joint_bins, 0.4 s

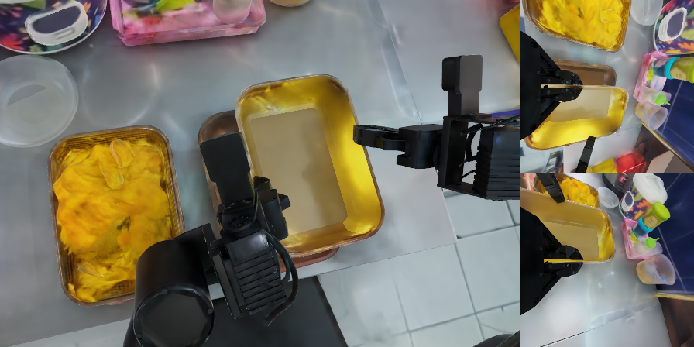R joints 24 -26 -15 -137 -95 64 -54, 320 -222 178, 51 19 -84, -14 -94 -30, 5. L joints 4 17 -27 -132 90 58 76, 300 -13 179, 41 -33 -85, -14 -94 30, 5. Camera 206 141 861, 16 -24 -96, -38 -91 17

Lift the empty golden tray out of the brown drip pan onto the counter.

136 124 114 129 127 130 138 0 118 127 108 134 124 114 133 0
